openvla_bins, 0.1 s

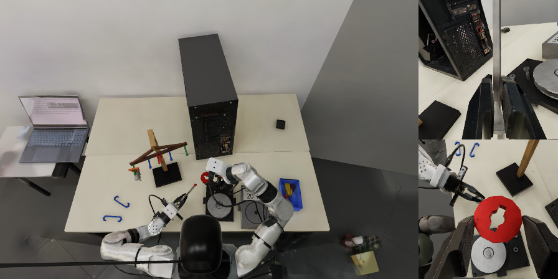R 1 143 917, -70 22 68, 24 -83 51, 46. L -104 245 1052, 64 -63 44, 73 67 -11, 7. Camera 1147, -3 -53 -85

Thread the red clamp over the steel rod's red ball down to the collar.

128 128 128 128 128 128 3 133 125 127 135 133 117 0
